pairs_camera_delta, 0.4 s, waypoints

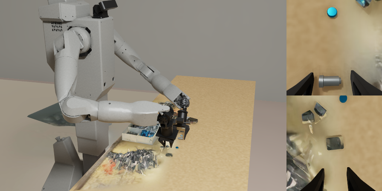R 129 257 1605, 10 79 61, 93 14 -33, 32. L 216 246 1830, -14 97 -19, -97 -9 24, 52. Camera 874, 0 -94 -34

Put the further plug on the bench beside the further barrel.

R: position x=+0 y=+0 z=+0 grip=+1 | L: position x=-9 y=-54 z=+11 rotation rx=-0.6 ry=+0.4 rz=+0.3 grip=-6
